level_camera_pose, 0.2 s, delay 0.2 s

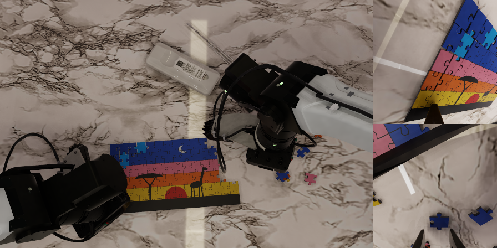R 153 840 227, 2 100 -7, 28 6 96, 27. L -90 843 147, 43 88 19, 72 -47 51, 0. Camera 859, 2 95 32, 100 -2 0
R538710307502600493528506596027 L478711287543588519572453551000

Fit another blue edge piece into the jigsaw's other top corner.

R536708308499600495526505596028 L476712286541590517573456552000
